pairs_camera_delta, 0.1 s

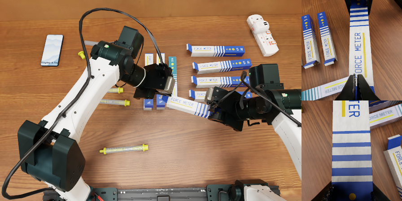R 197 40 664, -48 14 87, 31 -90 32, 32. L 49 -23 643, 77 37 52, -30 93 -22, 3. Camera 801, -1 -34 -94

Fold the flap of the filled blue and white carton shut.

R: rotation rx=+0.1 ry=+0.0 rz=-0.1 grip=-2 | L: position x=-14 y=-1 z=+12 rotation rx=+1.5 ry=+0.4 rz=-0.1 grip=-1
